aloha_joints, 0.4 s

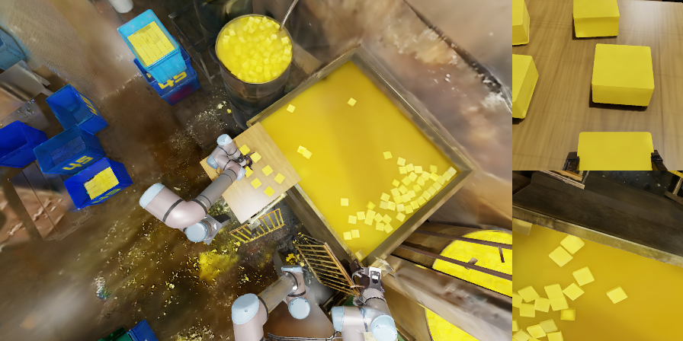R joints 44 -127 110 -94 -69 -40, 375 -409 1071, 49 0 -87, 2 100 1, 88. L joints 90 -75 115 -119 -127 -72, 465 327 743, -15 -60 -79, -97 23 1, 48. Camera 323 160 2077, 13 9 -99, 57 -82 0
[1.579, -1.313, 2.015, -2.079, -2.218, -1.258, 0.55, 0.770, -2.215, 1.924, -1.645, -1.212, -0.698, 1.00]

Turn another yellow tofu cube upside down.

[1.615, -1.272, 1.999, -2.043, -2.294, -1.187, 0.55, 0.770, -2.215, 1.924, -1.645, -1.212, -0.698, 1.00]
